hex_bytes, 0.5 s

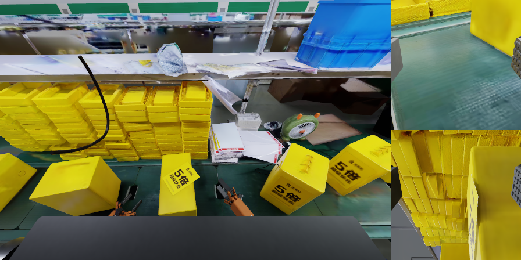R 115 667 287, -55 0 83, 0 100 1, 72. L -353 826 271, 43 21 88, 90 1 -44, 71. Base. Camera 921, -1 70 71, 100 1 0

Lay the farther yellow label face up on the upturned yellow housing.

done
